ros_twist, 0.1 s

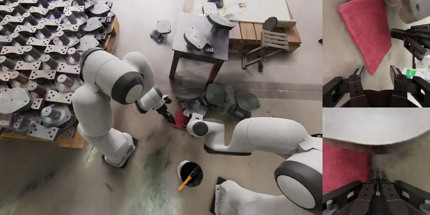R 288 -14 23, 22 3 -97, 12 -99 0, 1. L 272 122 35, -31 -77 -56, -21 -52 83, 45. Camera 34 100 960, 31 14 -94, 40 -92 0

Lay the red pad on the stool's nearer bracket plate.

right_twist: {linear: {x: -0.006, y: 0.029, z: 0.006}, angular: {x: 0.07, y: -0.02, z: 0.03}}
right_gripper: {position: 0.001}
left_twist: {linear: {x: 0.003, y: -0.019, z: 0.008}, angular: {x: 0.00, y: 0.00, z: 0.00}}
left_gripper: {position: 0.045}
